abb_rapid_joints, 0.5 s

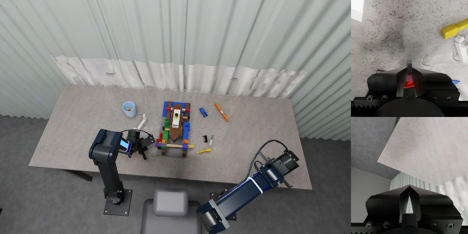R joints -56 52 50 -51 0 0, 141 -467 315, 32 -50 -80, 83 56 -2, 0. L joints -8 108 32 15 11 55, 311 178 55, 38 -26 -89, 86 45 24, 8. Camera -82 -27 1173, 47 2 -88, 4 -100 0
T_ROB_R: MoveAbsJ [-56.4,51.8,50.2,-50.7,0.0,0.0], vmax, fine, tool0;
T_ROB_R: g_MoveTo 0.0;
T_ROB_L: MoveAbsJ [-7.6,108.5,31.5,15.2,11.4,54.7], vmax, fine, tool0;
T_ROB_L: g_MoveTo 8.1;

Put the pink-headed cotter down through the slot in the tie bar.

T_ROB_L: MoveAbsJ [-22.0,105.6,28.8,47.7,-11.3,25.9], vmax, fine, tool0;
T_ROB_L: g_MoveTo 0.0;
